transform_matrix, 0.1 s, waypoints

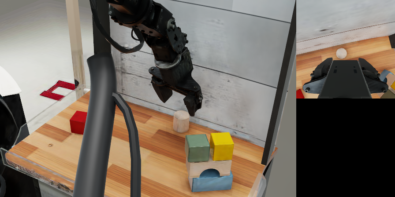R 371 -40 78, 35 -10 -93, -25 -97 1, 55. Camera -136 -258 436, 74 40 -54, 48 -88 0
matrix: 0.905 -0.246 0.346 0.371 -0.226 -0.969 -0.098 -0.040 0.360 0.011 -0.933 0.078; gripper: 0.055

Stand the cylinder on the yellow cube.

matrix: 0.895 -0.153 0.420 0.381 -0.138 -0.988 -0.066 -0.036 0.425 0.001 -0.905 0.062; gripper: 0.056
